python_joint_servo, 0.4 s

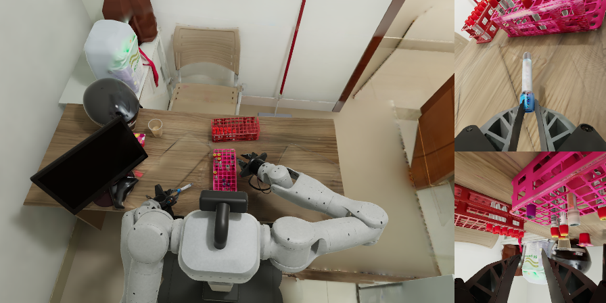R joints -37 -21 7 -126 -113 -17 15, 420 -52 158, 62 60 -51, -71 70 -4, 29. L joints 140 -82 -115 -134 29 -5 -53, 272 220 69, 68 -38 -62, -72 -47 -51, 15. Camera -170 -21 1263, 49 2 -87, 7 -100 1
right.servo_j([-0.638, -0.362, 0.120, -2.203, -1.972, -0.298, 0.257])
right.gripper.move(0.029)
left.servo_j([2.450, -1.439, -2.015, -2.337, 0.501, -0.096, -0.919])
left.gripper.move(0.015)

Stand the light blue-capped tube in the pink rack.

left.servo_j([2.459, -1.305, -1.998, -2.317, 0.717, -0.476, -0.763])
left.gripper.move(0.000)
